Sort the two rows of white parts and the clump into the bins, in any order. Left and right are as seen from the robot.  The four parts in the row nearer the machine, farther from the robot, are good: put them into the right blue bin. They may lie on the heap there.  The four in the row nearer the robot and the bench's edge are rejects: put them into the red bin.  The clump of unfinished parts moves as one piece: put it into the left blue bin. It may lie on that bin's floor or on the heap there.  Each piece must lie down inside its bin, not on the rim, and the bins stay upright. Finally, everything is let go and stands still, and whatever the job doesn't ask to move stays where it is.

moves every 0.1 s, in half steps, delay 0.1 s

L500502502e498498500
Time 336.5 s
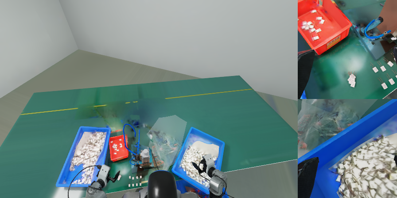C547 R586726322464559572592509538083e592722259 L450727307534556576592496462082e450725243

L501508506496502502500e496494500
L503516512493506507500e490488499
L506526518489510509500e484480500
L508538521485512512500e482474500
L510546525483512512500e478470502
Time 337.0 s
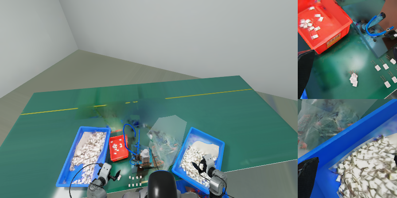C547 R586726322464559572592509538083e592722259 L451730309534561572591498459082e448723243

L512554523483510512500e478468502
L516562519481510512500e478464504
L517570514481508510500e478462506
L515574509479504510500e479462508
L512576499479500508500e481464510
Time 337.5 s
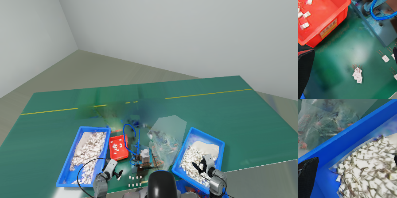C547 R586726322464559572592509538083e592722259 L453744313532575558588500452082e443715244

L507576489479498508500e483464512
L502574482479494508500e485466512
L498568476481490510500e487470511
L493560473483490510500e491474511
L492548475485490510500e493478509
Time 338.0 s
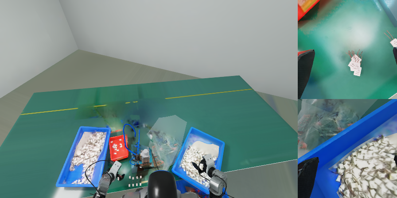C547 R586726322464559572592509538083e592722259 L454760308524586545589499455082e440707246

L490536479489492507500e495484509
L493520487494494505500e496490504
L495508494e498494502
hold
L499496506
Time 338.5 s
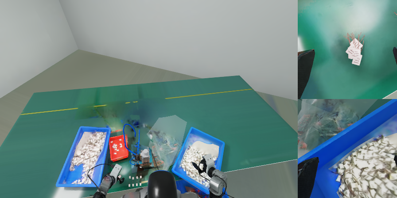C547 R586726322464559572592509538083e592722259 L452767304518590539591499459082e439704247

L499496506
L498496504
L498496504
L498496504
L499496506
L499496506
L499496506
L498496504
L498496504
L498496504
L499496506
L499496506
L498498504502500500460
L498502504500500500460
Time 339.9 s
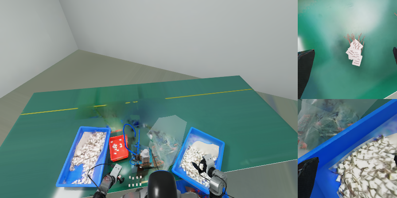C547 R586726322464559572592509538083e592722259 L452767304518590539591499459076e438704248

L500506504500500500465
L500510502500500500483
L500510502502500502493
L498510502
L498508504
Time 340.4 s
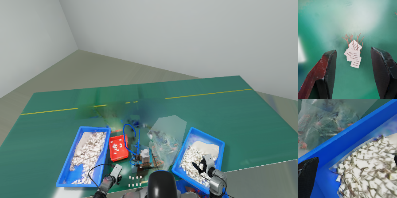C547 R586726322464559572592509538083e592722259 L453769304519590539591499459034e439705248

L498508504
L498508504
L498508502
L498508504
L498506504
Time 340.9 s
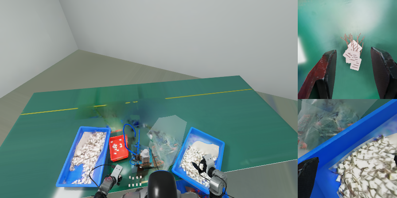C547 R586726322464559572592509538083e592722259 L453771304518590539591499459034e439707248

L498504504
L498506502
L498506504
L498508504
L498506504
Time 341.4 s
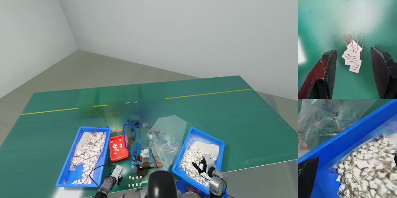C547 R586726322464559572592509538083e592722259 L453773304518590539591499459034e439708248

L496508502
L496504502
L498502504
hold
hold
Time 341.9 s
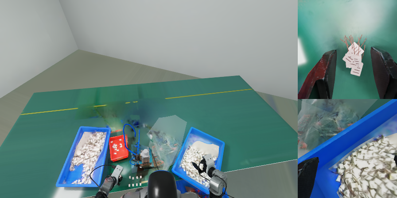C547 R586726322464559572592509538083e592722259 L453774305518590540591500459034e439708249

hold
hold
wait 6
L498500498498500500467
L498500498498500500467
L498500498498500500479
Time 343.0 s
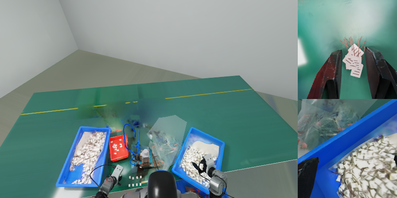C547 R586726322464559572592509538083e592722259 L454774305518590540591500459022e439709249

L498500498498500500480
L498500498498500500480
hold
L498500498
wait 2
L494490501
L492478501500496500490
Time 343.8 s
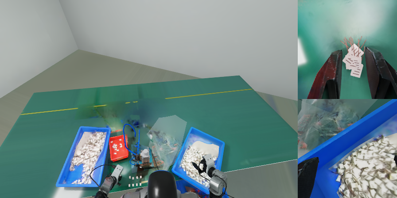C547 R586726322464559572592509538083e592722259 L453774305518590539591500459021e439708249

L493466507
L497460514
L494460517504500498490
L493462515
L491462515506498497490
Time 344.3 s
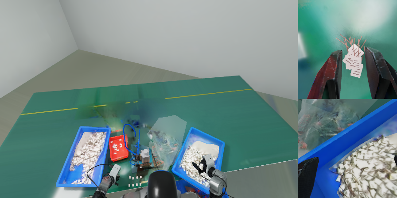C547 R586726322464559572592509538083e592722259 L450768304516591537592499462021e438704248

L489464513506498497490
L487462515506498497490
L485464515506498497490
L481464516508496499490
L481466516508496499490
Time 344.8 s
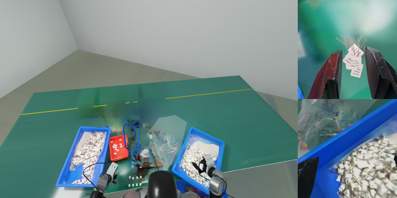C547 R586726322464559572592509538083e592722259 L446762305516591538593499464021e438701248

L479466514508496499490
L477468514506496497490
L477468514506496499490
L475470514506496499490
L473470515508494499490
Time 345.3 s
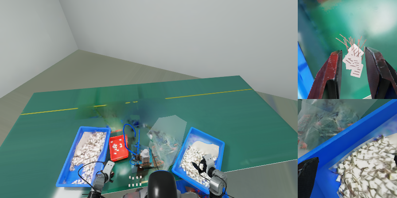C547 R586726322464559572592509538083e592722259 L442757306515591540594499467021e438699247

L471470515508494499490
L469472515508494501490
L467476513506496501490
L467476515506496501490
L465478515508496501490
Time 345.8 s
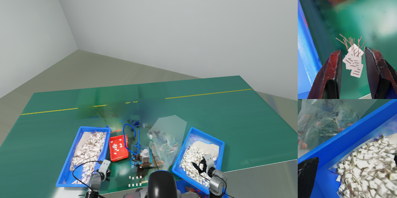C547 R586726322464559572592509538083e592722259 L436753307514590542596498472021e438698247

L463480516508494501490
L463480514508494501490
L463482514508494501490
L463484516508494501490
L461486516508494503490
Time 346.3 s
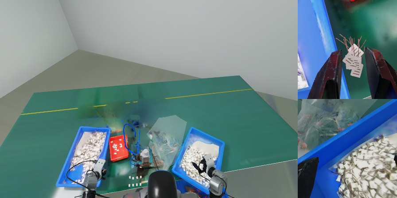C547 R586726322464559572592509538083e592722259 L429750308513589544597498477021e438697248

L463490516508494501490
L463492512508494501490
L463492512506494501490
L463496512506494501490
L463498514506494501490
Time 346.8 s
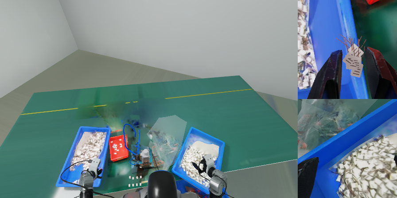C547 R586726322464559572592509538083e592722259 L422750310510588547598498483021e437697250

L465500511506496501490
L465504509504496504490
L467510509504496504490
L467510511504496502490
L469516507500494502490
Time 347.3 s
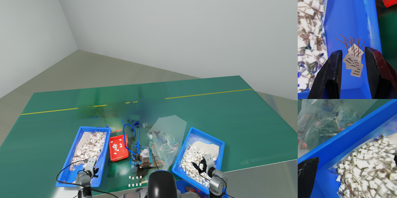C547 R586726322464559572592509538083e592722259 L415752311507587549599498488021e436698254

L471518507
L474522505500496502490
L476522506500498502490
L478522504498498502490
L482522502
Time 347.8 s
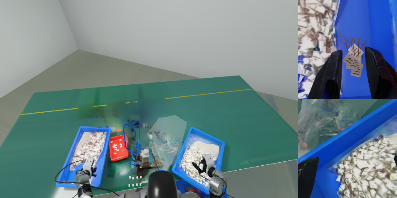C547 R586726322464559572592509538083e592722259 L410756313506587549600498492021e436700258

L484520500496498502490
L486516501
L488516501
L490516501498500502490
L490512503
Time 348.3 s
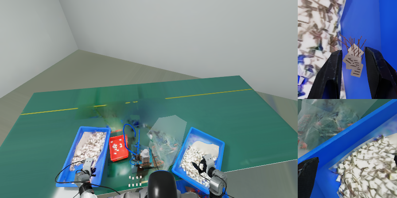C547 R586726322464559572592509538083e592722259 L407761313505588547600498494021e436704262

L492510503
L492508503498502502490
L494504505
L494504505
L496506504
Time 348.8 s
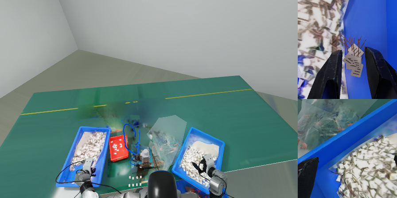C547 R586726322464559572592509538083e592722259 L406764313504589546600498495021e437706264

L497504506
L495502507500502504490
L495502507
L495504507
L494504505
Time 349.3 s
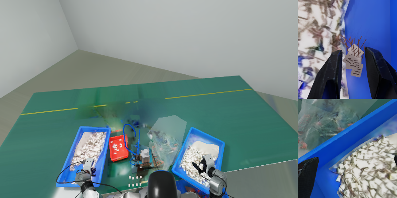C547 R586726322464559572592509538083e592722259 L406766313504589545600498495021e437707266

L497504506
L497502506500502502490
L497504506
L495502507
L496504504
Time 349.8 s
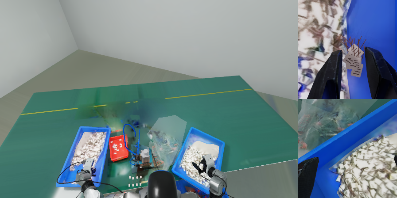C547 R586726322464559572592509538083e592722259 L405768314503590544600498496021e437709267

L496502504
L498498504
L499496506
L499494508
L499494508
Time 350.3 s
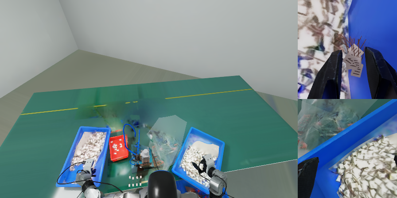C547 R586726322464559572592509538083e592722259 L405769313503590544600498496021e438710268

L499494506
L501494506
L499494506
L499494508
L499494508
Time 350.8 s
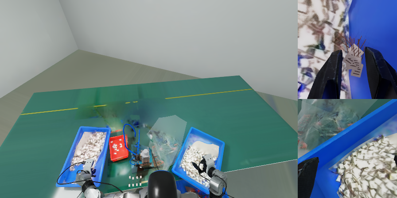C547 R586726322464559572592509538083e592722259 L405769313503590543600498496021e438710268

L499494506
L499494506
L499494506
L501494508
L499494508502502502514
L499494506502502502508
L499494506502502502505
L499494506
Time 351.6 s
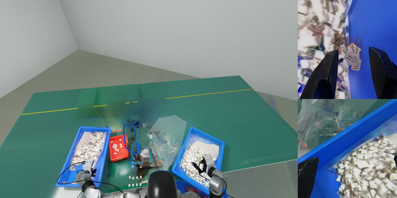C547 R586726322464559572592509538083e592722259 L405769313503590543600498497029e438710268

L499494508
L499492508
L501482506504504502500
L502470504508504501500
L507458505512504501500
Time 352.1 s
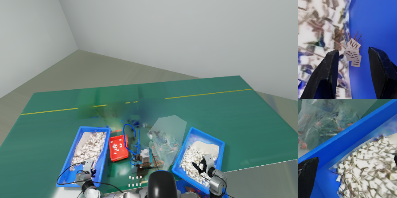C547 R586726322464559572592509538083e592722259 L405769311503591542600498497029e438709267

L511454513516504500500
L514452519516504500500
L516452519516504500500
L516454517516504500500
L518454516516504500500
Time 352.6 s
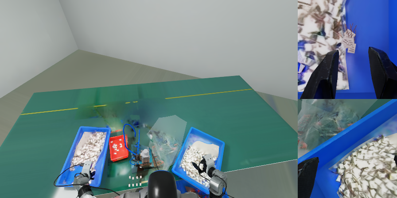C547 R586726322464559572592509538083e592722259 L406763308503589545600499497029e436703259

L518452518516502500500
L522454518516502500500
L524456518516502500500
L525458514514502501500
L525462512512502501500
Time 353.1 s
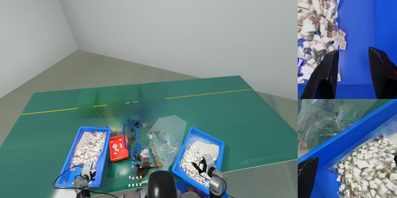C547 R586726322464559572592509538083e592722259 L410756307503587550600499497029e437699252

L527464511510502501500
L529466511510502501500
L531472507508502501500
L533476507506502501500
L533478507
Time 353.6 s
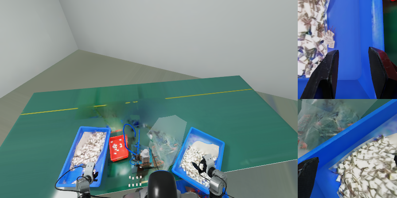C547 R586726322464559572592509538083e592722259 L416752306502586552600499497029e438697246

L533480505504500500500
L532484503
L532486503502500502500
L534490503500500502500
L534492501
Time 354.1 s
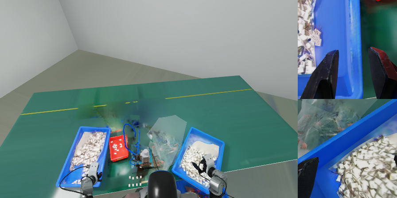C547 R586726322464559572592509538083e592722259 L423750305502586551600499498029e439697243

L534492499500498500500
L532494499
L534496501500500500500
L532498501500500500500
L532498501500500500500
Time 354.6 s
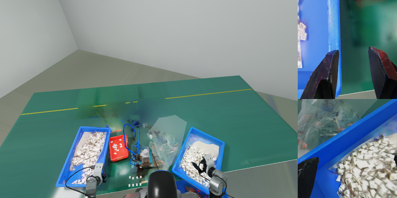C547 R586726322464559572592509538083e592722259 L430751303502588547600499499029e440698241

L532500501500498500500
L534502499500498500500
L534504499498500500500
L536508497498500500500
L534508499498500498500
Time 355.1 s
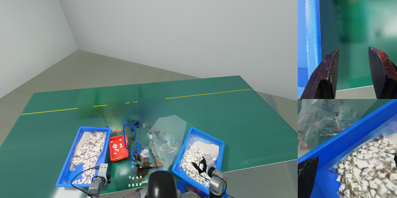C547 R586726322464559572592509538083e592722259 L437752302500590544600500500029e440700241

L536508499498500498500
L534510499496498498500
L534512499
L536514499498500498500
L534514499498500498500
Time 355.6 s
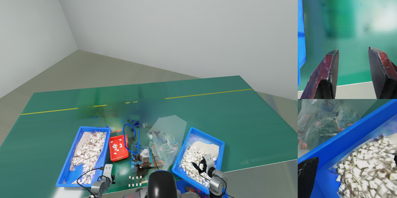C547 R586726322464559572592509538083e592722259 L443755300500592540600500500029e440701242

L536514499498500496500
L534514499498498496500
L534514501498498498500
L534514501498498498500
L534514499
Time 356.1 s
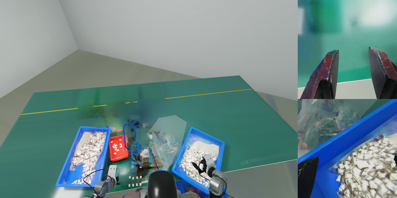C547 R586726322464559572592509538083e592722259 L449759299500593536600500501029e440702244

L534516497500498496500
L534514497500498496500
L536514495
L536514495
L536514495
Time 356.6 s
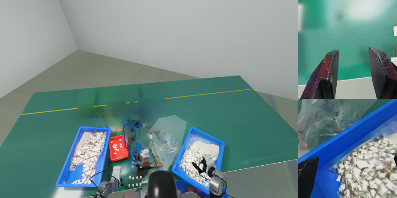C547 R586726322464559572592509538083e592722259 L455762297500594534600500501029e439704245

L535514493502498498500
L535512491e502508500
L533512491504496500500e502508498
L524506496
L522504496
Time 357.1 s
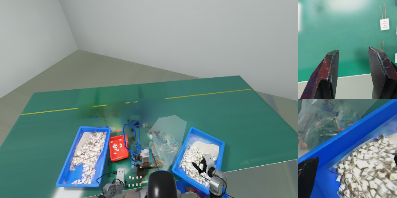C547 R586726322464559572592509538083e592722259 L462765295500594534600500503029e440707245

L524504496
L525506494506498497500
L525506494506498497500
L520504496506498499500
L520502496
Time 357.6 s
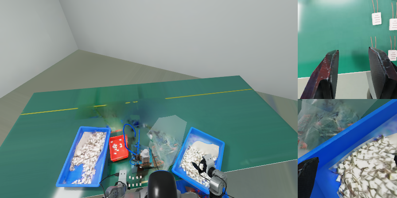C547 R586726322464559572592509538083e592722259 L465767293499593536600500504029e441709243

L520500496506498497500
L520500496508498497500
L520500498508498497500
L518500496506500499500
L518500496
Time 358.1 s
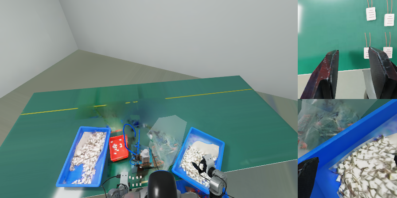C547 R586726322464559572592509538083e592722259 L467768292498592538600500505029e443712241

L518498498
L518498498506500497500
L516498498506498497500
L516498498506498497500
L518498498506500495500
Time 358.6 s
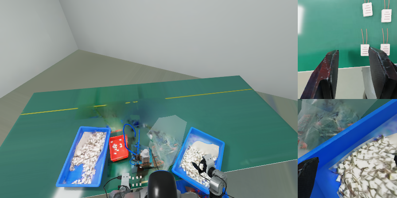C547 R586726322464559572592509538083e592722259 L469769291496592539600501506029e445713239

L516498496506500497500
L518498496506500497500
L520496498506500495500
L518496498506500495500
L518496496506498495500
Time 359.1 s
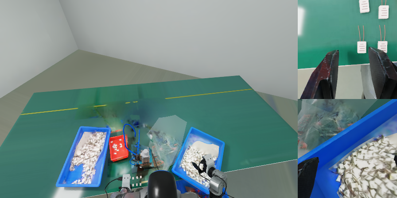C547 R586726322464559572592509538083e592722259 L470769290496591541600502506029e446714237

L518496498506498495500
L518496500506500495500e498496500
L514494503e494494503
L512494503
L514494501
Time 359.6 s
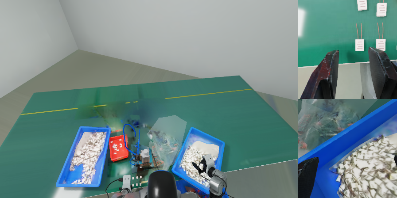C547 R586726322464559572592509538083e592722259 L471770289495590543600503506029e447713236

L514496501
L512494501
L512494503
L512494503
L512494503
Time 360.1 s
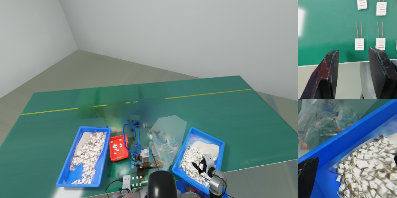C547 R586726322464559572592509538083e592722259 L471770289495590542600502507029e447713236

L512494503
L512494503
L512494503
L512494503
L515498507502500496489
L515500509502500496489
L517504504502500496494
L514506499
L514506503
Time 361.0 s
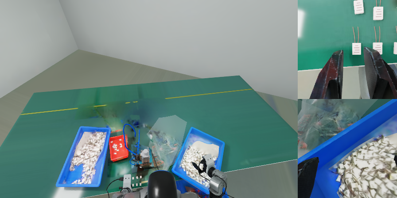C547 R586726322464559572592509538083e592722259 L472770290496590543600502506019e447715237

L513504507
L513504505
L513504505
L512502503
L510502501e495498507
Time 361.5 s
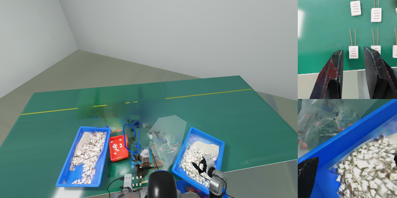C547 R586726322464559572592509538083e592722259 L473772292496590543600502506019e447717238

L510504499e496496504
L510506501
L510506503501498494500
L510506501
L510502501
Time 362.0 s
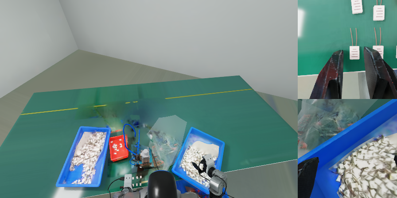C547 R586726322464559572592509538083e592722259 L472773291495590542600502506019e447717239

L512500503
L512500499
L510500499
L510498497
L510500497
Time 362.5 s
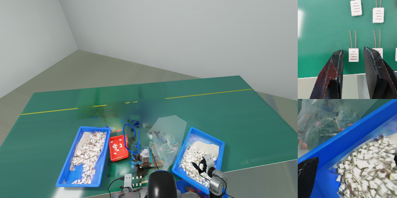C547 R586726322464559572592509538083e592722259 L472774292496590543600501507019e447717239

L510498497
L510500497
L510500497
L510500497
L510500497
L510498497
L510498497
L510500497
L510500497500500498482
L510500497500500498482
L504498498500500500492
L504498498500500498492
L504498498500500498492
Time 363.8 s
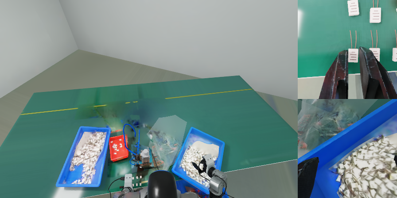C547 R586726322464559572592509538083e592722259 L473774292497590543600500507009e447718239

L504498498
L504498498
L504498498
L506498497
L506500497
L506498499
L506498499
L506500497
L506498497
L506498499
L506498497
L506498497
L506498497
L503490506
L497482512498502496492
L496474518
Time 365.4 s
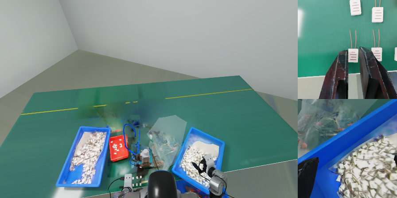C547 R586726322464559572592509538083e592722259 L472773292496590542600501507009e446717240

L498470520
L498470522
L496472522
L494472525
L492474525504500496492
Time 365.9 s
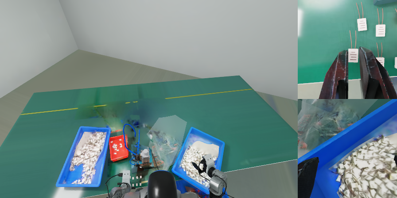C547 R586726322464559572592509538083e592722259 L470768296497591541600501506009e442714244

L493476527506500495492
L491478527506500495492
L489478529506498495492
L489476529508498497492
L489476531510498497492
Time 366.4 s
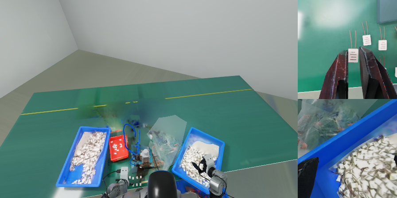C547 R586726322464559572592509538083e592722259 L467764301498590543600500505009e440710248

L487478531510498497492
L485480530508498499492
L485480530510498499492
L485478532510498499492
L485478534512498499492e493484511
